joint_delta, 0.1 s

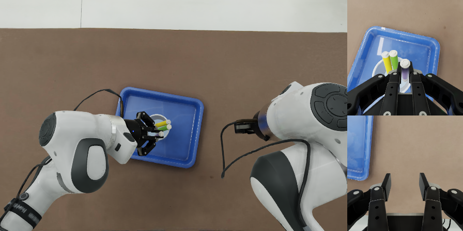R joints 26 -4 -6 -113 -1 108 18, 502 -219 227, 0 0 -100, 6 -100 0, 46. L joints -12 1 -19 -126 -50 136 94, 492 47 140, 2 -62 -79, -100 -5 1, 15. Camera 444 12 865, 15 -2 -99, 0 -100 2

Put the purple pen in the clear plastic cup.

R500500500500500500500501 L495524496509497524506488
